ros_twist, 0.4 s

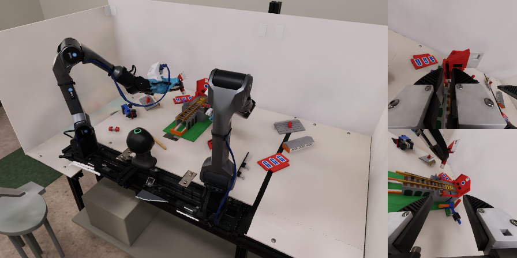R 369 -86 288, 55 75 -37, 74 -23 64, 70. L 398 100 295, 91 -21 -35, 0 -85 53, 16. Camera -543 -509 840, 71 40 -57, 49 -87 0

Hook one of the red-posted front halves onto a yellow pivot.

right_twist: {linear: {x: 0.000, y: 0.000, z: 0.000}, angular: {x: 0.00, y: 0.00, z: 0.00}}
right_gripper: {position: 0.070}
left_twist: {linear: {x: -0.001, y: -0.008, z: -0.031}, angular: {x: 0.02, y: -0.03, z: -0.01}}
left_gripper: {position: 0.000}
